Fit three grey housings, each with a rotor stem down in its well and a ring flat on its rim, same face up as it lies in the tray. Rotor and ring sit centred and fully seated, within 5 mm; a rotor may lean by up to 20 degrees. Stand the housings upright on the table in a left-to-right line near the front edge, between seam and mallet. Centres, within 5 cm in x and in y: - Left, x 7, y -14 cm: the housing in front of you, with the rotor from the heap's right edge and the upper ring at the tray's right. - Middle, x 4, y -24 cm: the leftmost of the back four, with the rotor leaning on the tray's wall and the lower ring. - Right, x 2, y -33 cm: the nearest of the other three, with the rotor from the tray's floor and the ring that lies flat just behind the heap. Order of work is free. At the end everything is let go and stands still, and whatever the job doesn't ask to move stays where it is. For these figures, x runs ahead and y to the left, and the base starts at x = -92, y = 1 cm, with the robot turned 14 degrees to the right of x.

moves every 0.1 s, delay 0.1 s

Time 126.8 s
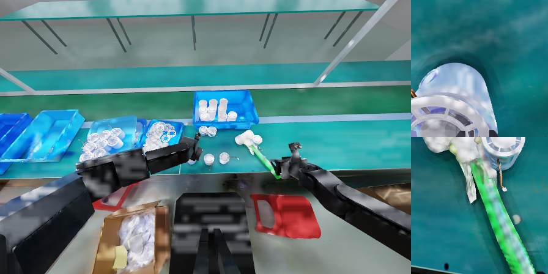C560 R580628297488577563598501518058e636561219 L481657310501600502594500466013e418582278

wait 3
L502501498
L504501496
L504501495
L504501495
L503502495
L502501496
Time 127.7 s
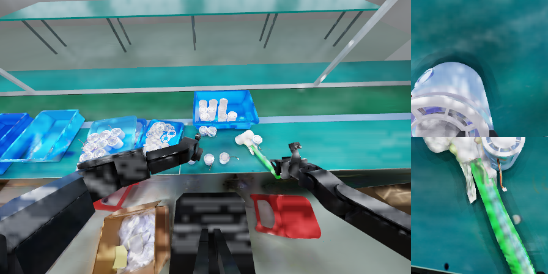C560 R580628297488577563598501518058e636561219 L481657310501600501594500467013e418582278

L503501497
L502501497
L502501497
L502500498
hold
hold
L500501498
hold
L500501498
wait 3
L500500500
L499500500
L499500501500500500514
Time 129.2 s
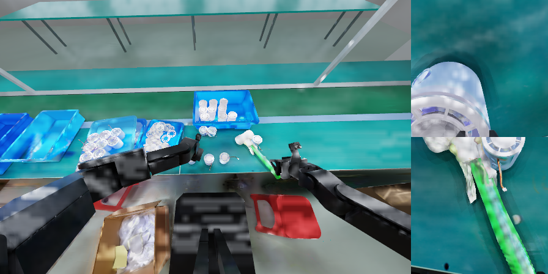C560 R580628297488577563598501518058e636561219 L482657309501600502594500467013e419583278

L499500500500500500510
L499500501500500500505
L499501500
L498501501
hold
L498491500
L499482500
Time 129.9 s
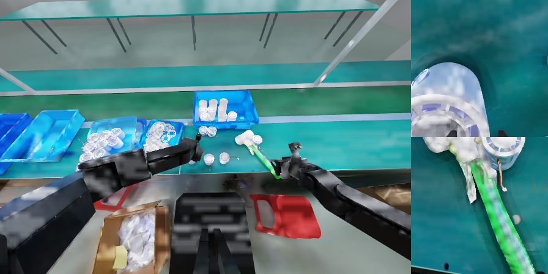C560 R580628297488577563598501518058e636561219 L482657309501600501594500467022e418582278

L498470506501502500500
L490464513502504501500
L478474529504509502500
L473488535504514502500
L475499525502508503500
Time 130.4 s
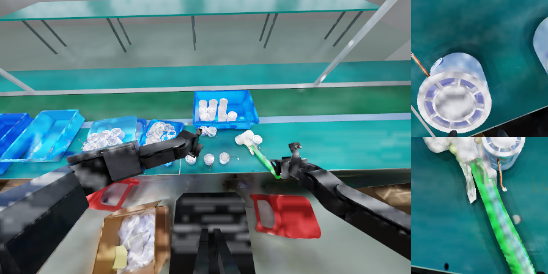C560 R580628297488577563598501518058e636561219 L481646312502600502589499455022e414576282

L469503527501506505500
L470504529501511504500e490476514
L468502532503508504500e491476514
L463501534503508506500
L466503531501511505500
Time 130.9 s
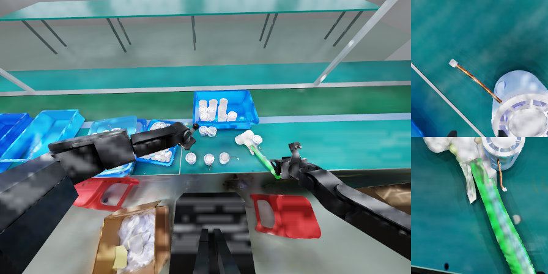C560 R580628297488577563598501518058e636561219 L471647323500600504578503438022e410567287

L469503530501508504500
L465501533502507504500
L464502533502509504500
L465501531502507505500
L464500534503507505500
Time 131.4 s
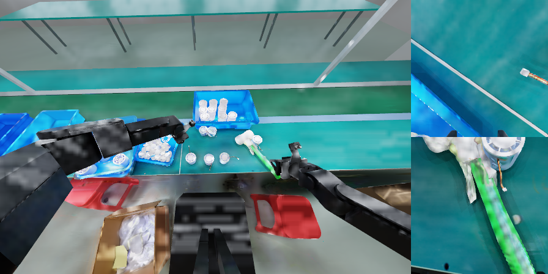C560 R580628297488577563598501518058e636561219 L463649333499600505563504423022e409561291

L464501534503510505500
L466501532502508505500
L470501532502508505500
L476502530503509504500e512494510
L482502527502508503500e513496510
